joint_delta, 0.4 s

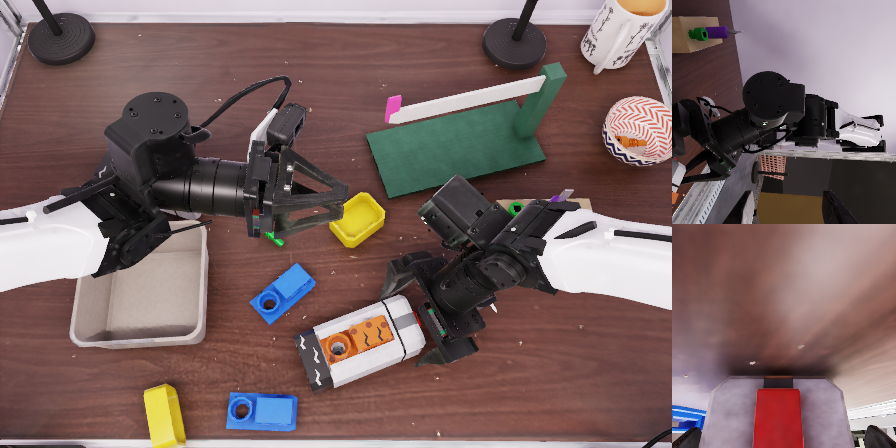R joints 45 104 57 -30 -32 114, 178 -93 40, -24 50 -83, -90 -43 0, 94. L joints -40 102 56 36 54 -81, 262 1 230, -7 -99 -9, -3 -9 100, 40. Camera 3 0 723, 43 0 -90, 0 -100 0

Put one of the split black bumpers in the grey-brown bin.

R500502502504510503501 L500500500500500500501
